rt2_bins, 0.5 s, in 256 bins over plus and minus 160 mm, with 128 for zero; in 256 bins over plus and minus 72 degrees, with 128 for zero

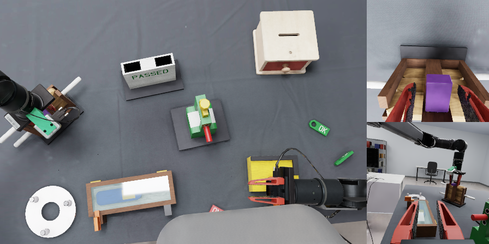R 197 -94 210, 12 98 14, 98 -14 11, 27. L 446 389 140, 0 -1 -100, -63 77 -1, 42. Camera 211 64 921, 22 -3 -98, -12 -99 0

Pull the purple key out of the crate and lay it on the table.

0 128 128 128 128 128 128 185 128 128 128 128 128 128 255
